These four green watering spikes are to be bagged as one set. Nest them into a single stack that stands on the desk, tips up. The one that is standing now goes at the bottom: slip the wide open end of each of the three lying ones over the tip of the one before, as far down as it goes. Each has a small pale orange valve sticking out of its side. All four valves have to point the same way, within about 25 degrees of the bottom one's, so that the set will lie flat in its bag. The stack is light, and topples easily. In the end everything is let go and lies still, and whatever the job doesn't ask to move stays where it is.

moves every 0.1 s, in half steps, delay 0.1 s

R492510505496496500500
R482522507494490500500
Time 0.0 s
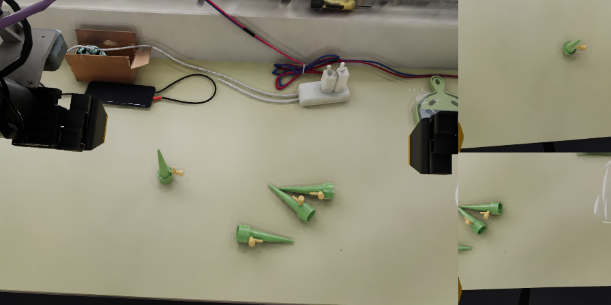C558 R575601312503589545600500494093 L451602324507590544599499487093

R467544516486482501500
R454564523480474499500
R456562527482474499500
R456564527484474497500
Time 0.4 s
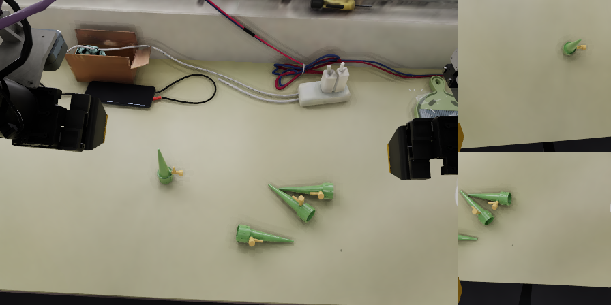C558 R569608313498593538600501502093 L451602324507590544599499487093

R456562525486472495500
R456562525485472493500
R456568527483470493486
R456570527483470491486
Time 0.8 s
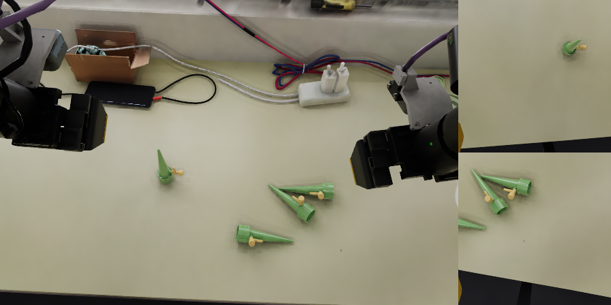C558 R561618316493596528599503516090 L451602324507590544599499487093

R458568525483470491493
R456570525483470489474
R456570525483470489474
R458568523483470489486
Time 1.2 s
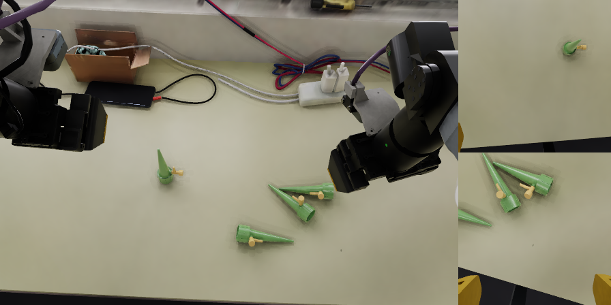C558 R553629320492598517595503530061 L451602324507590544599499487093

R458570523481468487477
R456570523481468487477
R460564523483470487488
R460558527483468487494
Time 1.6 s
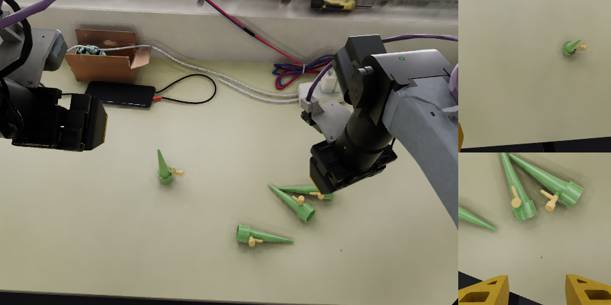C558 R546641323494600505590503544031 L451602324507590544599499487093

R462546533487468487494
R464538535489470487500
R476524522493476488500
R481518517493478488500
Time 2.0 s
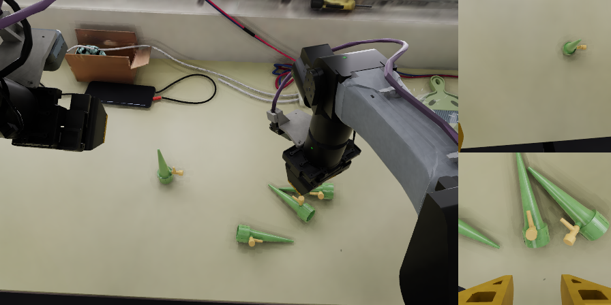C558 R539650328499600496583503555026 L451602324507590544599499487093

R485512517493480488500
R485514517491480489500
R489516509489482489500
R492512501487484491500
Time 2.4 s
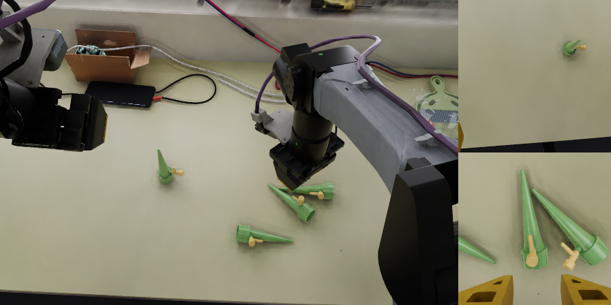C558 R536653332502600496579501562026 L451602324507590544599499487093

R494508496487486491500
R496506494487486489500
R495508492485486489500
R495508490485486489500
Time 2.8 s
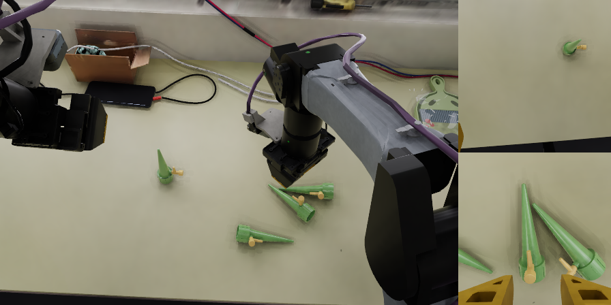C558 R534655334504600495576500565026 L451602324507590544599499487093

R499504488487490491500
R503500482487492491500
R507496481489492493500
R507496483489494493500
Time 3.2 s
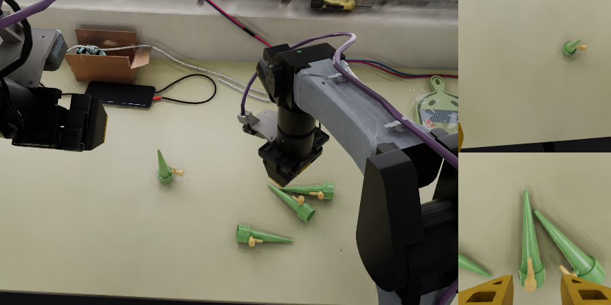C558 R533656335506600493574500567026 L451602324507590544599499487093

R505498484489494493500
R505498484489494493500
R505498484490494495500
R505500486492496495500
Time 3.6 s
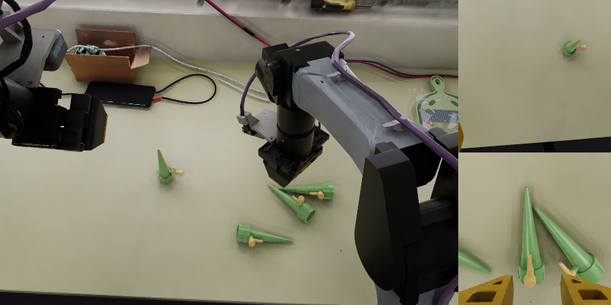C558 R533656334507599492573500568026 L451602324507590544599499487093

R503500490494498496500
R502500496
hold
hold
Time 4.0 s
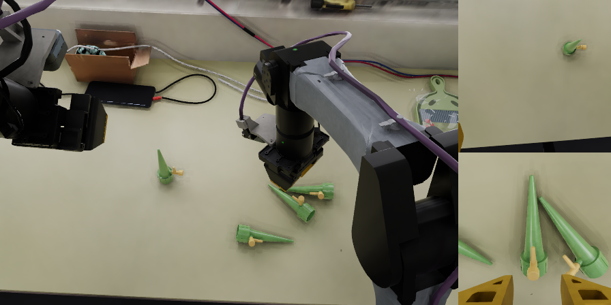C558 R534656333509599489572501569026 L451602324507590544599499487093

hold
R503512492496498496500
R509524483491498491500
R513536479487496487500
R512546475483494483500
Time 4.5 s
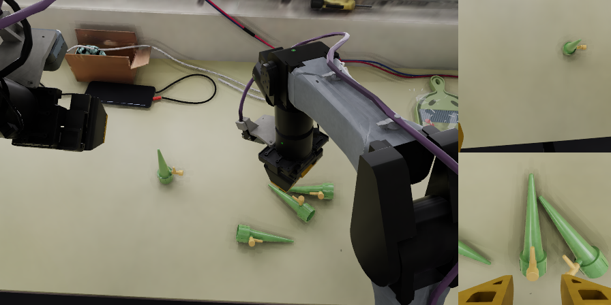C558 R534657333511599488571501570026 L451602324507590544599499487093

R514554475481496483500
R512556475483496485500
R512550477485498487500
R511542479491498491500
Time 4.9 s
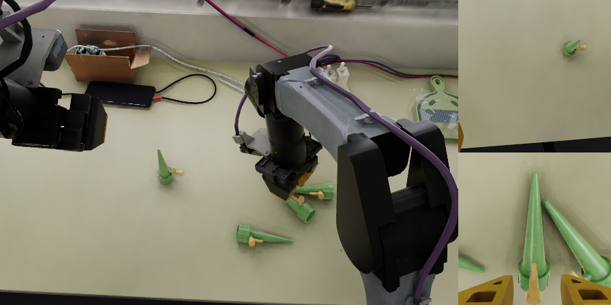C558 R535663331518596481570501572026 L451602324507590544599499487093

R509536485494500494500
R507534489
R504534496
R504536496
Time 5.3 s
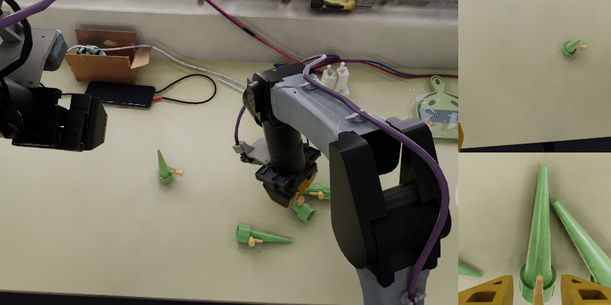C558 R535667329521595478569502572026 L451602324507590544599499487093

R504536496
R504534498
R504528498
R504522498
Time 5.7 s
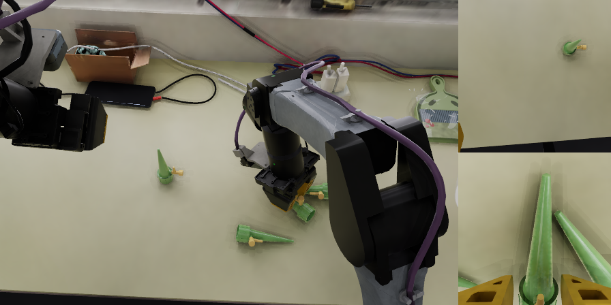C558 R535670329521595477569502572026 L451602324507590544599499487093

R504518496
R504518496
R504516496
R504512496
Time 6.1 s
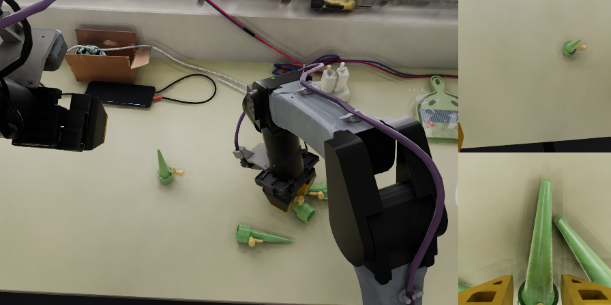C558 R536671329521595477569502572026 L451602324507590544599499487093

R502508500
R502504500
hold
hold
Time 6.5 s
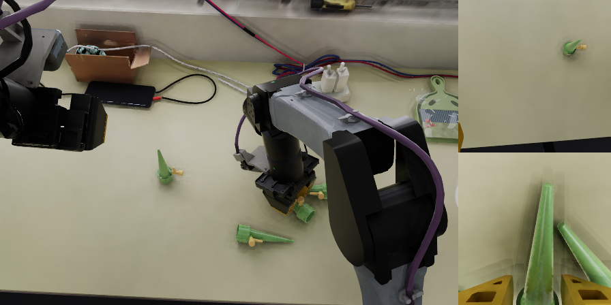C558 R536672328522595478569501572026 L451602324507590544599499487093

hold
hold
R500500500500500500480
R500500500500500500480
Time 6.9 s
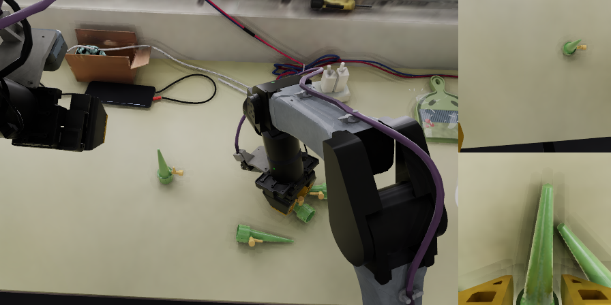C558 R536672328522595478569501572024 L451602324507590544599499487093

R500500500500500500485
R500500500500500500485
R500500500500500500485
R498482500 L496506500504502500500
R494466500 L492510499508504499500
R478442506506498506490 L484520499518510497500
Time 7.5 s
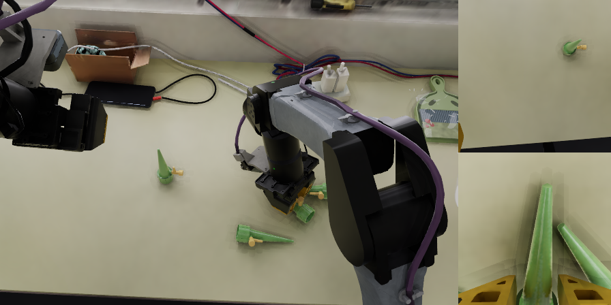C558 R536672328522595478569501572022 L451603324507590544599499487093

R461418511511494511490 L478518498528514496500
R455410511513494513490 L482510501532516496500
R439400512522490524490 L487508509538522495500
R431394511529486534490 L485512513544526495500
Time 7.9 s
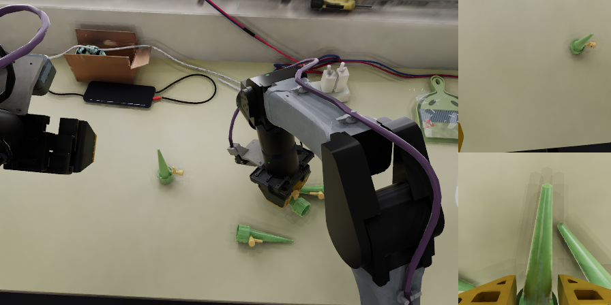C558 R533668330521596481567500574022 L446609321509586549599498486093

R442406508524488532490 L491506513536522495500
R433412513529484538490 L493502515538524495500
R425426517529482544490 L491498519542528495500
R413428520534478550490 L487510511542526493500
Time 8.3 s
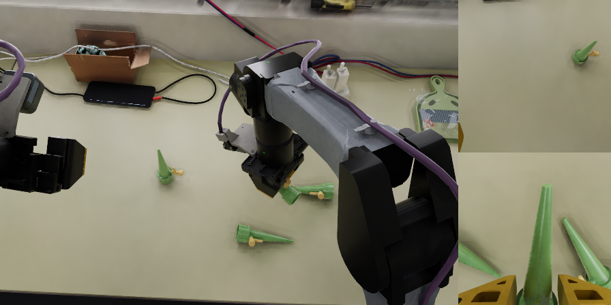C558 R526658332511599492564499577022 L442614322515579560598497479093

R403422523538476555490 L487510509542526495500
R400420527540474559490 L495502512542528495500
R398418529541474561490 L495498512540528495500
R398420531541474563490 L497496510538526495500
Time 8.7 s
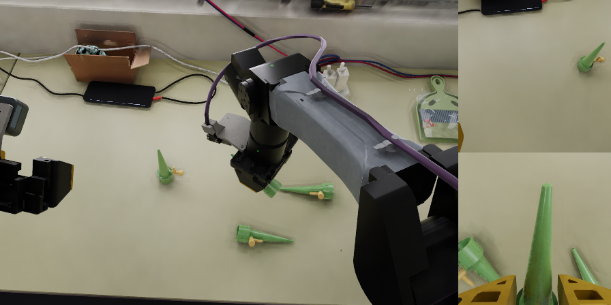C558 R517653333493600504557501582022 L438619321522569568596496473093

R396420532541472563490 L499498508536524495500
R394418532541472565490 L501500508532522494500
R392412534543470567490 L500500506530522494500
R392410532543470569490 L500500506526520494500
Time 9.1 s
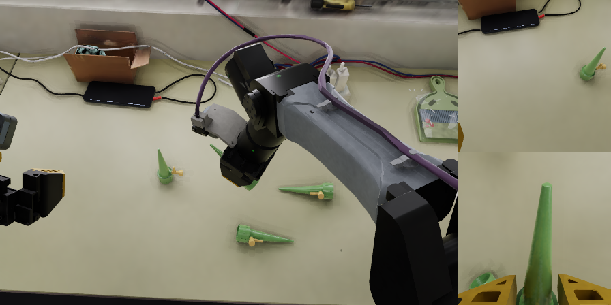C558 R508650335471595514550503586022 L435621321528560575594498466093

R392406532543470569490 L500502506522518492500
R394402530543470571490 L504502504520516493500
R396398530545470571490 L506502504518512493500
R398396527543470573490 L508500501514510493500
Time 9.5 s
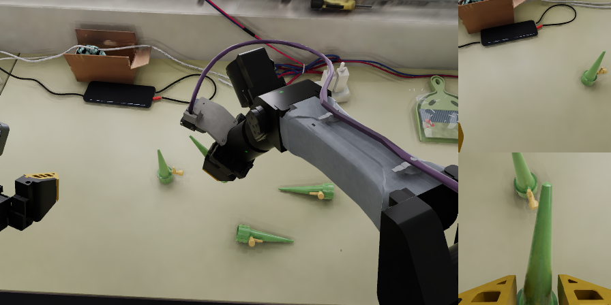C558 R497648338448583519542505590022 L433622322533553578592500461093

R400390527543470573490 L508498501512510493500
R404390525544470575490 L506496502510508495500
R411396520539472571490 L508498501508506493500
R427408513532476560490 L508498501506506494500
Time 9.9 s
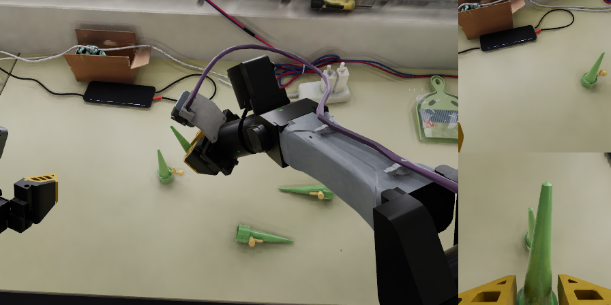C558 R487644341427565523533504594022 L433622322534551579591501460093

R435416511530476556490 L508498499504506494500
R442430508526478550490 L508498499504504494500
R448444504521478547490 L506500500
R456448501519480541490 L506500498
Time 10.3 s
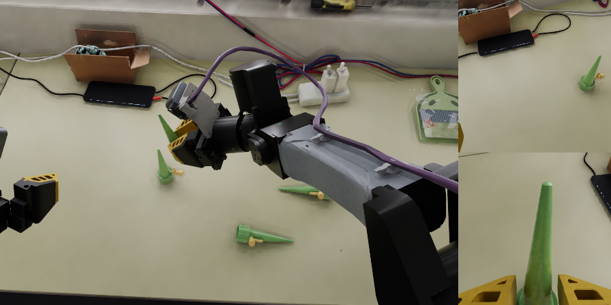C558 R481640344415547524528502596022 L434622322537548579591500458093

R460448501521478541490
R462448499521478545490
R466452496521480541490
R473454494519482535490
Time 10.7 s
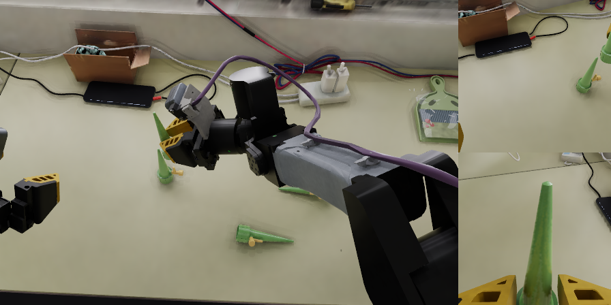C558 R477640345409534521524503597022 L434622322538547579590499457093

R480450495520482531490
R482446495520484525490
R485452493517486519490
R489458491515488515490
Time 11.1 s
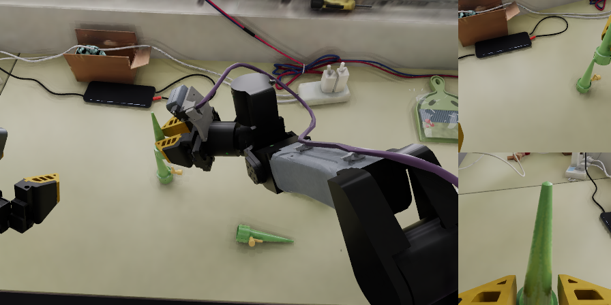C558 R476640345405526520521503598022 L434622322538547579590499457093

R491460491515488513490
R491464491513488513490
R491464493513488511490
R493468492511490509490
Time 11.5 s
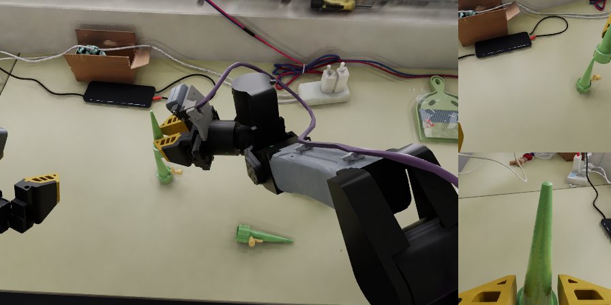C558 R475638345404523518519502598022 L434622322538547579590499457093

R496476496509494507490
R496480500506496506490
R498486502504498504490
R498492502
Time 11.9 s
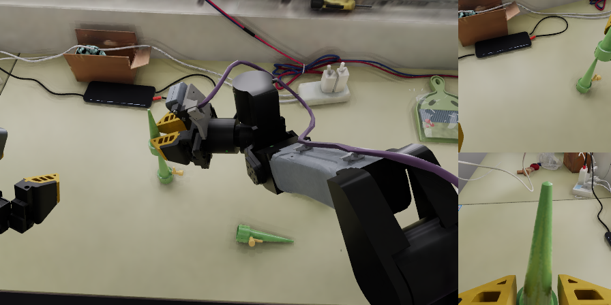C558 R474635344403519515515499599022 L434622322538547579590499457093

R500496504
R500498504
R500498504
hold
R500498504
R500498502
R498498502
R498498502
R500498504
R500498504
hold
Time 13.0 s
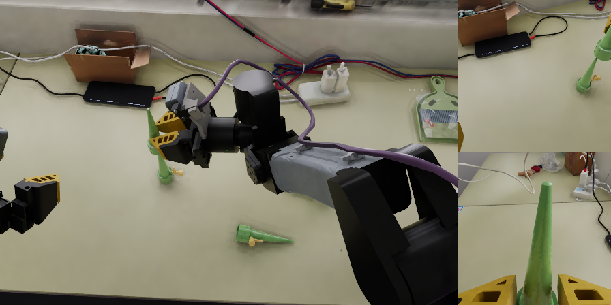C558 R474635344403518515515498599022 L435622322538547579590499457093

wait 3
R500504506
R501508512500502498490
R501508510
R501514510
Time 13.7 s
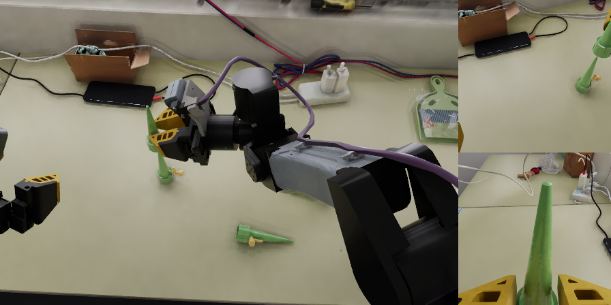C558 R474634344403518515515497599022 L435622322538547579590499457093

R501518508
R500524506
R502528504
R502526502
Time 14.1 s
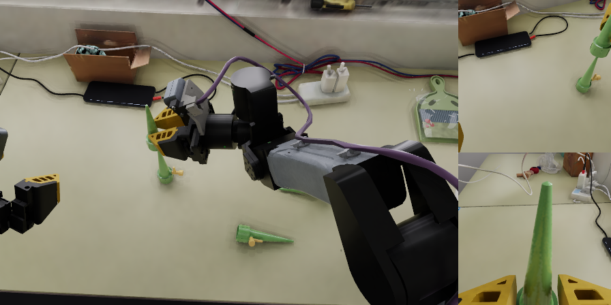C558 R473635345403518515515498599022 L434622322538548579590499457093

R502526502
R504526502
R504524502
R504526500
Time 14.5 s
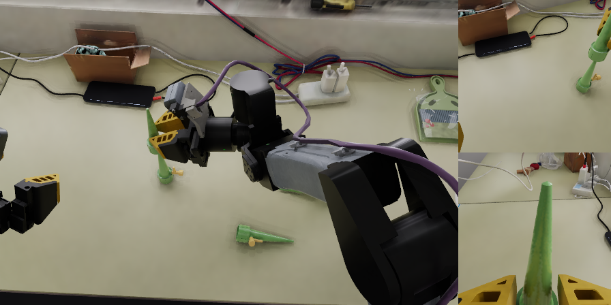C558 R473638346403519515515499599022 L434622322538548579590499457093

R504526500
R504528498
R506532498
R506534496
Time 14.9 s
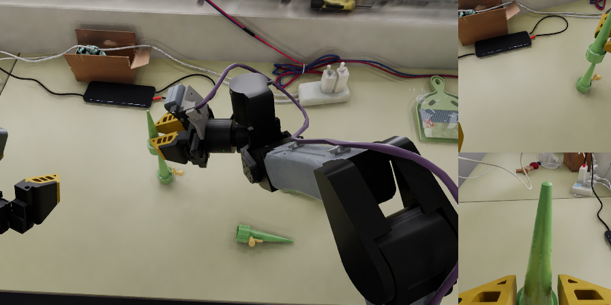C558 R473639346403518515515499599022 L434622322538548579590499457093

R506534496
R506536494
R507538491
R507538491
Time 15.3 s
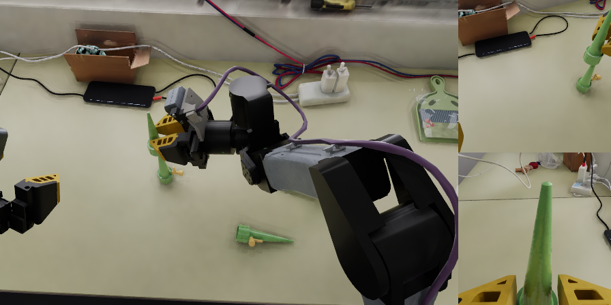C558 R473641347403518515515498599022 L434622322538548579590499457093

R507540491
R507542491
R507540491
R507542491
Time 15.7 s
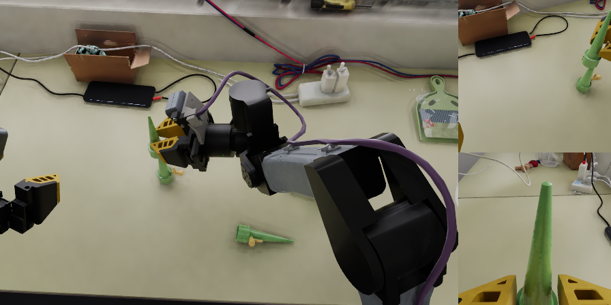C558 R473643347403518515515498599022 L434622322538548579590499457093

R507540491
R507538489
R507540489
R509540489
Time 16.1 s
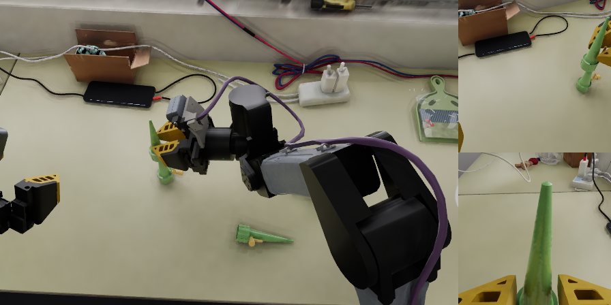C558 R473646347403518515515498599022 L434622322538548579590499457093

R507540491
R507540489
R507540491
R509538489
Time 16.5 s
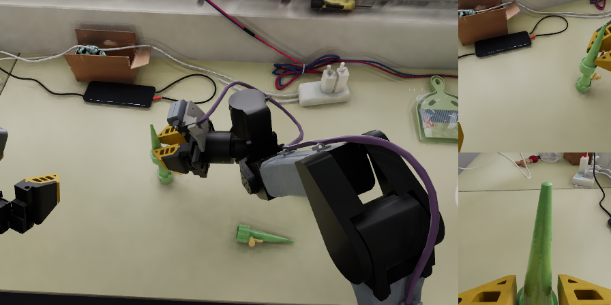C558 R473649347403518515515498599022 L434622322538548579590499457093

R509538489
R509538487
R507536489
R507536487
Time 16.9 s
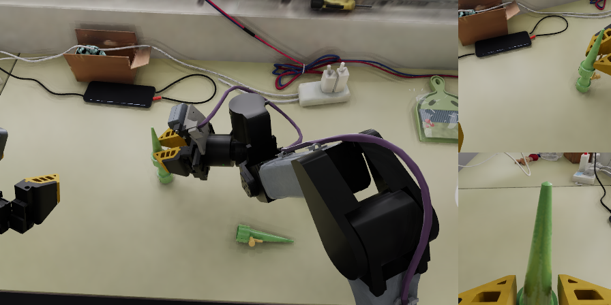C558 R473651347403518515515498599022 L434622322538548579590499457093

R507532489
R509528487
R509524487498502498521
R509524487498502498521
